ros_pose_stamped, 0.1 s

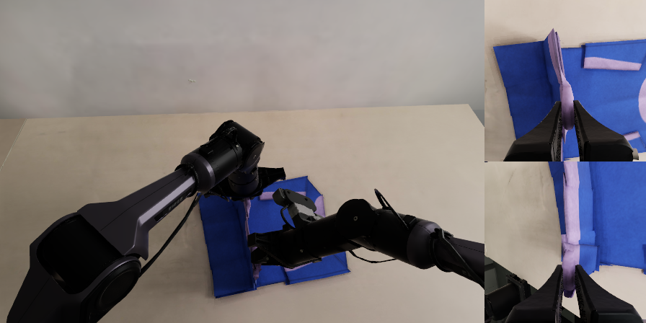R 226 -17 113, 10 62 -78, 1 -78 -62, 12. L 367 3 112, 20 -8 -98, 15 -98 11, 12. Camera 9 28 704, 60 -3 -80, -5 -100 0
right_pose: {position: {x: 0.2264, y: -0.0175, z: 0.1127}, orientation: {x: -0.943, y: 0.010, z: -0.049, w: 0.329}}
right_gripper: {position: 0.0123}
left_pose: {position: {x: 0.3669, y: 0.0029, z: 0.1125}, orientation: {x: 0.991, y: 0.078, z: 0.096, w: 0.046}}
left_gripper: {position: 0.0119}

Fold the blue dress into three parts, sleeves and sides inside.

right_pose: {position: {x: 0.2297, y: -0.0262, z: 0.1076}, orientation: {x: -0.941, y: 0.034, z: -0.043, w: 0.335}}
right_gripper: {position: 0.0094}
left_pose: {position: {x: 0.3713, y: -0.0062, z: 0.1104}, orientation: {x: 0.990, y: 0.076, z: 0.110, w: 0.033}}
left_gripper: {position: 0.0090}
